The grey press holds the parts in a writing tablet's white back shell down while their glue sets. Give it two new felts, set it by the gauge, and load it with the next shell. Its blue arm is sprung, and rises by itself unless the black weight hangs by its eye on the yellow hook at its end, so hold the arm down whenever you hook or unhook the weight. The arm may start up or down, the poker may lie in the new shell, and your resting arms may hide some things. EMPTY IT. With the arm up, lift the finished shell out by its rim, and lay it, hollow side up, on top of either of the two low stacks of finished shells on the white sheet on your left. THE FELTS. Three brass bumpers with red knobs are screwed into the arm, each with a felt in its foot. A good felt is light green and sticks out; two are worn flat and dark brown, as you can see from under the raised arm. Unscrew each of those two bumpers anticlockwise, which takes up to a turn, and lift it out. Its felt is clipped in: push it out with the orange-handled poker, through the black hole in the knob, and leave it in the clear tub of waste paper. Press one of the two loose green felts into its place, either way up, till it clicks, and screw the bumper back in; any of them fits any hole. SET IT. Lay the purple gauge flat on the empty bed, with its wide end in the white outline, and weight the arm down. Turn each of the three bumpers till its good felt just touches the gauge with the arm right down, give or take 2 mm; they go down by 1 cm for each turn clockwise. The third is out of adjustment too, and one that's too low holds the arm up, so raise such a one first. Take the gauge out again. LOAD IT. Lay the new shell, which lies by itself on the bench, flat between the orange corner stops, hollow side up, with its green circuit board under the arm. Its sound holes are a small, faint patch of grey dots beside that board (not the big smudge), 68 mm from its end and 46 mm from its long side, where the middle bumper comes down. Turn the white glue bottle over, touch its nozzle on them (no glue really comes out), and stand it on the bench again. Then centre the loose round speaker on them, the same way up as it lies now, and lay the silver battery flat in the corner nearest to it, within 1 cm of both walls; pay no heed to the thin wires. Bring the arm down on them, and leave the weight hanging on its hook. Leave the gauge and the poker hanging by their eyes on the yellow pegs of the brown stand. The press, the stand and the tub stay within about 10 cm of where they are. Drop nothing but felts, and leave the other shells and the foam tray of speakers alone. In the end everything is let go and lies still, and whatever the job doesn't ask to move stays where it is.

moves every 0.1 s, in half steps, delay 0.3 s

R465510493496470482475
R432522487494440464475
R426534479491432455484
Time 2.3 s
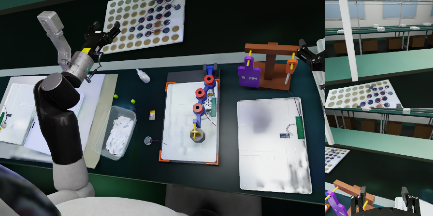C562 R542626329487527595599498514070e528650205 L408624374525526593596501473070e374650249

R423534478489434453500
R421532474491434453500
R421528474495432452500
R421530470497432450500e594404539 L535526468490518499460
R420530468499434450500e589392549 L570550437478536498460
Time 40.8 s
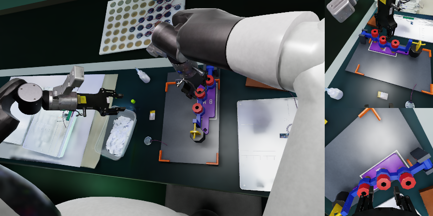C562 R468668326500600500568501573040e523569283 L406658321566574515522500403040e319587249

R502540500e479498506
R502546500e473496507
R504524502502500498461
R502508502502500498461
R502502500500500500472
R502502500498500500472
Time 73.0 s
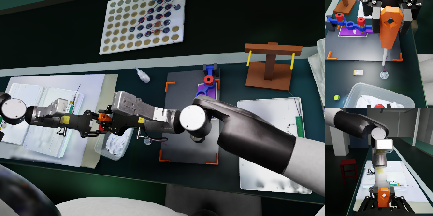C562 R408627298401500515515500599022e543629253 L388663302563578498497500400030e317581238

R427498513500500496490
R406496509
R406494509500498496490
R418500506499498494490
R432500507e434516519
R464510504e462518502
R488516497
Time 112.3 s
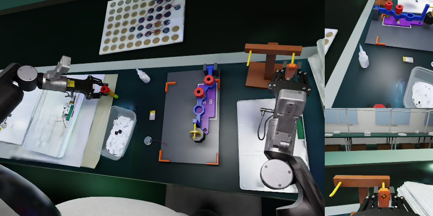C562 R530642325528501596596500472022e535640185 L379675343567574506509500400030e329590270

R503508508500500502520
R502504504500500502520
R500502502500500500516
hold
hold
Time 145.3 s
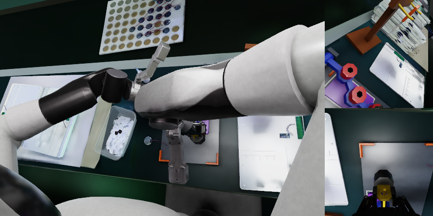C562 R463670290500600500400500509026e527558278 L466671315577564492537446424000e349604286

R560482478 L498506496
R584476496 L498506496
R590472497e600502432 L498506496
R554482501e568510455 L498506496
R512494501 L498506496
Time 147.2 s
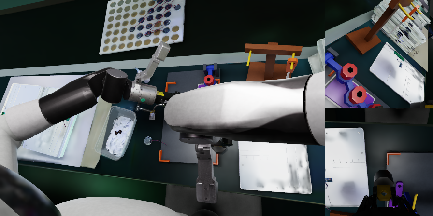C562 R480665283500600500400500509026e547559266 L466671315577564492537446424000e350603287

R517552470e528560499 L509400573
R506548481 L512412583
R501544486 L513422591e541476528
R502534496e506540503 L514438599e554478533
R504524496e512540499 L516448603
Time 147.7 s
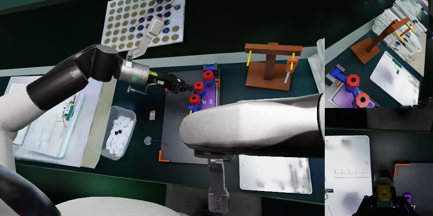C562 R484676277500600501400500509026e551567266 L466653328576565491538445425000e354596291

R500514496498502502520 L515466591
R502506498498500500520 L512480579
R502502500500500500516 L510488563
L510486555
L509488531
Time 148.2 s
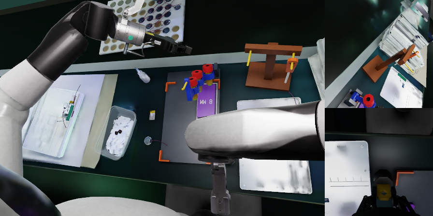C562 R484681276499600500400499509034e552573266 L468644350576565491537446425000e366591297

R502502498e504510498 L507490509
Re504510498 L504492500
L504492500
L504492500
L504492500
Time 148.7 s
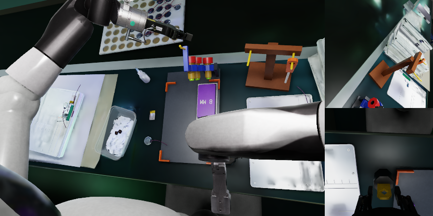C562 R484681276499600501400499509044e552574266 L469644358576565491538446425000e376589300

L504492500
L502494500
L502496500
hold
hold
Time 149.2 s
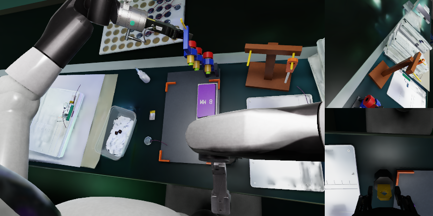C562 R484681276500600501400499509044e552574266 L469643359576565492538446425000e375588300

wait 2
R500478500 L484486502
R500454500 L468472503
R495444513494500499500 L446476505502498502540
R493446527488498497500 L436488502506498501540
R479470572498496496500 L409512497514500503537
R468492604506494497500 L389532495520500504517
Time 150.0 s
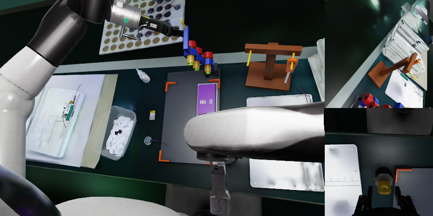C562 R485676276500600498400500509044e552572265 L465639359577564491537446424005e371587299

R454514605e431496555 L377544492522498504505
R446526600502502504500e425506556 L378548488522498504500
R444528598500504504500 L380550486522498504500
R443528596500504504500 L382550486522498504500
R461518556 L384554485524496504500
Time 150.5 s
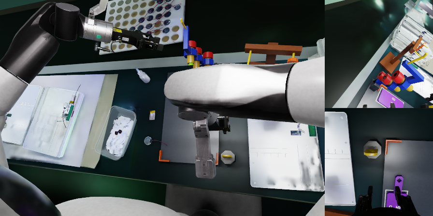C562 R477672296501600497400501506044e542569273 L441643358576565502537460416046e351586290

R485508514 L384558484525496506500e434522426
L396574480525496506500e449526433
L410584481526498503500
L442608488524500504500
Re490488503 L474622497522500504500
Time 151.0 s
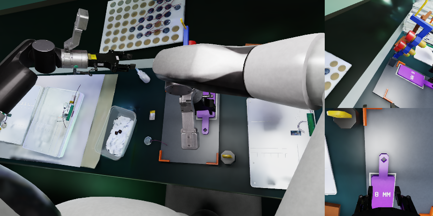C562 R469676311499600498400500508044e531572280 L412655355574565519539483410046e333590275

Re490488501 L493582495508500503500
R502498504 L497534492
L496504500
L498504498
hold
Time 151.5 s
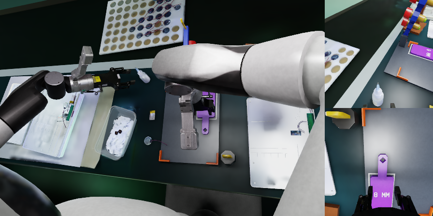C562 R468676311499600497400499508044e530571281 L403676354572562531539500408046e330596269

hold
hold
hold
hold
R499532488498500500491
R500566476498500498491
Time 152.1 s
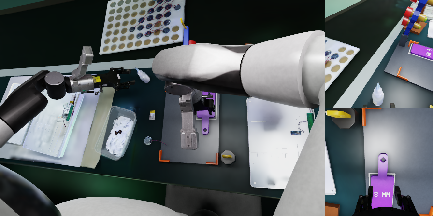C562 R468676311499600497400499508044e530572281 L403676353572562531539500408046e330596269

R501572470498500498494
R497560474
R498540484
R501526490e502524502
R500512498e504516500
R500506498
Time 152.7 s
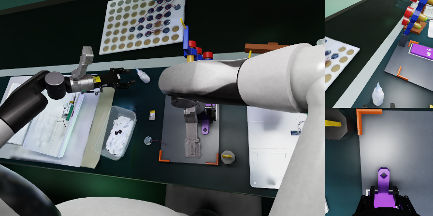C562 R468689307499600497400499508036e528577282 L403677353572562531539500408046e330596269

hold
hold
R502504500500500500465
R502504500500500500465
R500502498500500500478
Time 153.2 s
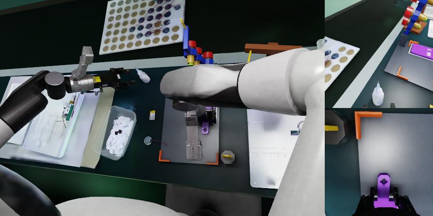C562 R468691306499600496400500507036e528580282 L403677353572562531539500408046e330596269

R500502500500500500480
R500502500500500500480
R500502498500500500480
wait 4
R500478500
R500456498
R498442496501512514490
R495444490499522526490
R498452484496540545490
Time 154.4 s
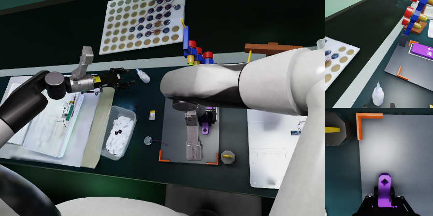C562 R468689305500600496400500508022e531580281 L403677353572562531539500408046e330596269

R496456480496552559490
R504460483492558563490e627546387
R503462490492558565490e607554381
R504462500494558565490
R507462505496556565490
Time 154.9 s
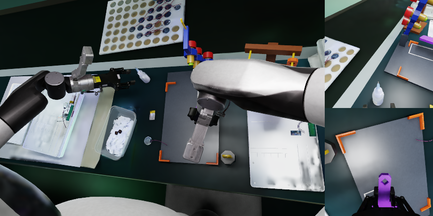C562 R466677302463593500414465538022e551579267 L403677353572562531539500408046e330596269

R509460513496556565490
R511464513494554563490
R516462515496554561490
R521462512496556561490e512530440
R531458513498560559490e509528449
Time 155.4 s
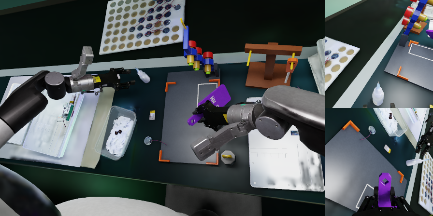C562 R467664306421551534485431571022e569590239 L403677353572562531539500408046e330596269

R540456514498562557490
R544464516497564555490
R548470519499564552490
R548484517497562551490
R552490521497564551490
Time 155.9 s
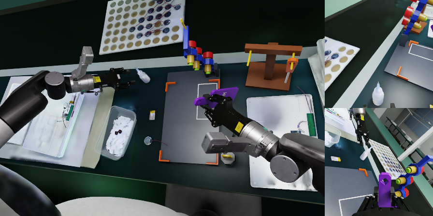C562 R476652313434513574554439559022e571596229 L403677353572562531539500408046e330596269

R557496522499566550490
R559502522501566548490e455596513
R561506522499566548490e442632447
R566512517497568551490
R549518505495546533490e436608418
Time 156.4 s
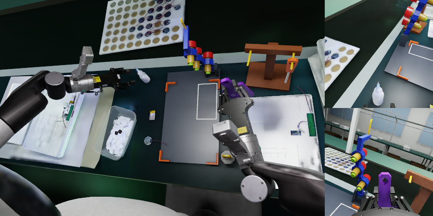C562 R494648320491493599597475507022e565611234 L403677353572562531539500408046e330596269

R530520495496524517490e465552455
R508510495498506504490
hold
hold
hold
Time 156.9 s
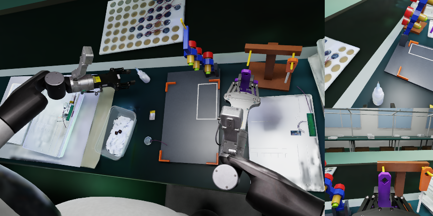C562 R504649323528497596596500472022e553634223 L403677353572562531539500408046e330596269

hold
R504498518
R510500535
R510498537e485516487
R509498529e480522478
R508508521
R509504525
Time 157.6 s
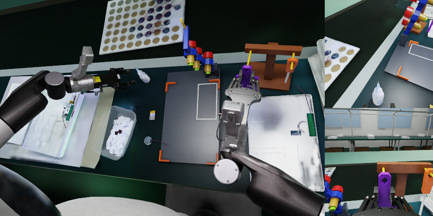C562 R505649328528496596596500472022e553634224 L403677353572562531539500408046e330596269

R506504521e482518486
R504502516e478520478
R502510504498500502520
R502504502498500502520
R500502500500500500516
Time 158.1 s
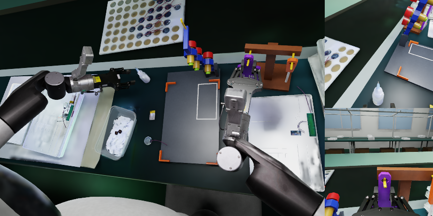C562 R507650334528496596596500472022e549638221 L403677353572562531539500408046e330596269

hold
hold
hold
hold
hold
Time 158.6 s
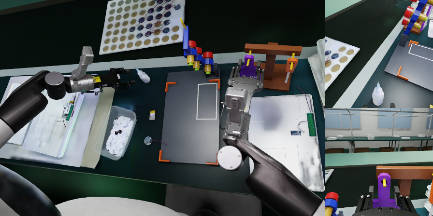C562 R507651334528496596596500472040e548639218 L403677353572562531539500408046e330596269

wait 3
R491500469
R482500438
R479506434495488490500e516486436
R484508443492476479500e536464434
R496516456488460459500
R497518468486444443500
R503520472488442437500
R503520472488442439500
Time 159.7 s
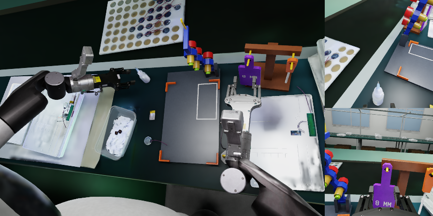C562 R501652321509498600598485490040e555630210 L403677353572562531539500408046e330596269

R501520472490442439500
R503518474492440439500
R503522474492442439500
R510522477494442438500
R506522477492442440500
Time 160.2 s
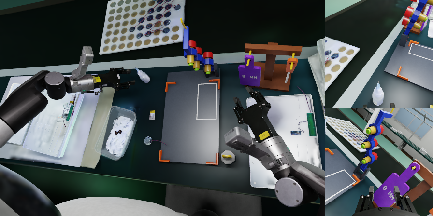C562 R499659312458518589566439544040e571600210 L403677353572562531539500408046e330596269

R508520481494442440500
R506518481496442440500
R506518481496444442500
R502516482496442444500
R500516484496442444500
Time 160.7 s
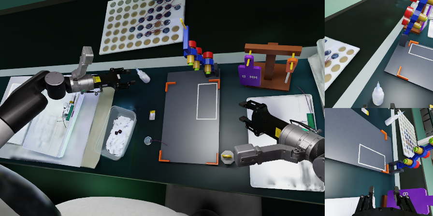C562 R499667304437552557501426568040e573587211 L403677353572562531539500408046e330596269

R499514486496442444500
R492512485497442446500e475604555
R491510487497442446500e467596572
R486512483495440448500
R488512483495438446500
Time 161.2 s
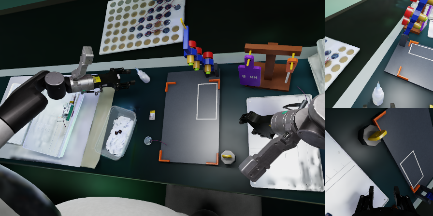C562 R502675295456587519430453553040e572599218 L403677353572562531539500408046e330596269

R490512485497440446500
R510504495500460458500e493412607
R517496506503476474500e494440565
R512488515505492489500
R501494508
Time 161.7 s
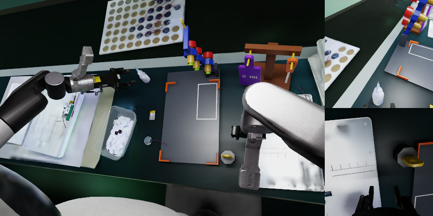C562 R499681288491600499401492513040e566608238 L403677353572562531539500408046e330596269

R498496502
hold
hold
hold
hold
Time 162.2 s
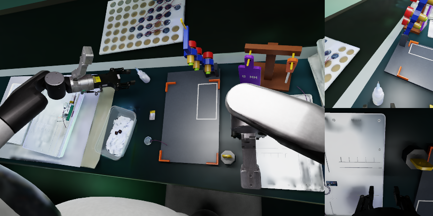C562 R501680290500600500400500506040e565601246 L403677353572562531539500408046e330596269

R500532500500502500475
R498564500500502500475
R499566494498500500484
R499554492e493500513
R500536496e495490515
R502520504
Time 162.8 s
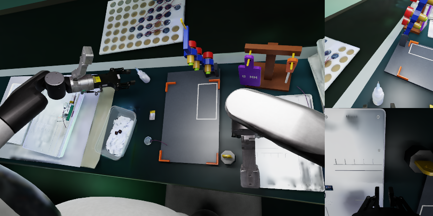C562 R501687290500600501400500507017e564603246 L403677353572562531539500408046e330596269

R501508506
R500504502
hold
hold
hold
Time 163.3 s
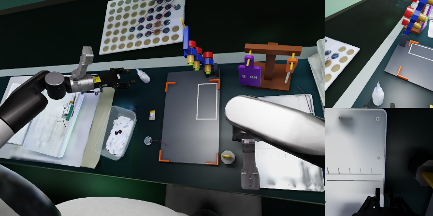C562 R500693289500600501400500506016e563603248 L403677353572562531539500408046e330596269

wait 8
R500504502500500500485
R500506502500500500485
R500506500500500500494
R500504500
Re500492504
R500504500
hold
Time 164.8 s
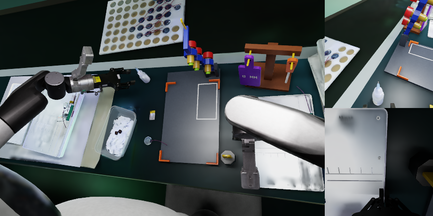C562 R501694290500600501400500506002e563603248 L403677353572562531539500408046e330596269

hold
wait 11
R498492498
R498478498
R496470498
R496468502
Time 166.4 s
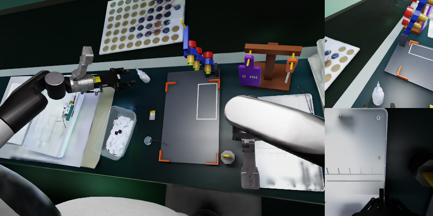C562 R500694289500600500400500507002e563601249 L403677353572562531539500408046e330596269

R498480502e503476506
R500490504e503480506
R502496504
hold
hold
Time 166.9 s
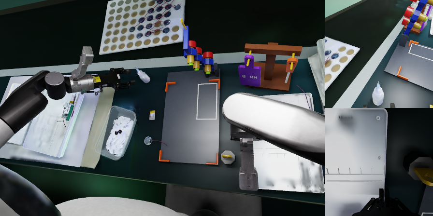C562 R500689289500600500400500507002e564599249 L403677353572562531539500408046e330596269

hold
R485456489
R472412481
R459402490
R453412497
R421442512e457444575
R399468530
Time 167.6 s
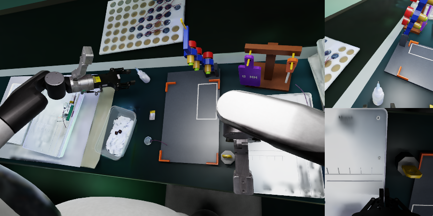C562 R495675285500600499400500507002e562594253 L403677353572562531539500408046e330596269

R381486536504498500500
R375496535
R371498537
R371496535500500502500e379482572
R371496535e377478559
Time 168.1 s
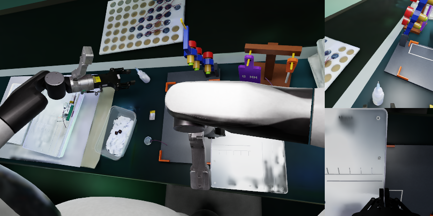C562 R473668290499600501400499508002e548587269 L403677353572562531539500408046e330596269

R373496539
R387510535
R401522532
R443554532e427502509
R477580534e452506505
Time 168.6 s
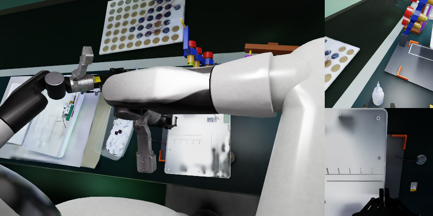C562 R438667300499600501400498509002e518585286 L403677353572562531539500408046e330596269

R507572550
R511560551
R507534531
R503512508
hold
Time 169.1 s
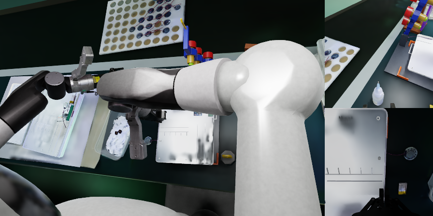C562 R431681310498600501400498508002e504588288 L403677353572562531539500408046e330596270

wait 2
R498516500500500502500 L521518510
R498530500 L542536518
R502530496 L552538515
R500522496 L542534514
R500518500 L527522511
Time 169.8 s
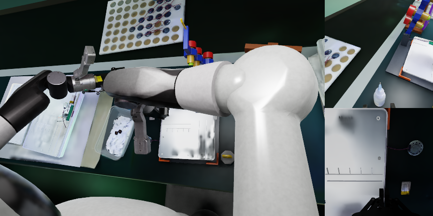C562 R432687312498600501400498508002e503591287 L406680356572562531540500408046e332598272

R500520500 L519514506
R502512500 L508506503502500500460
R502504500 L504502500502500500460
L502502498500500500467
L502502498500500500473
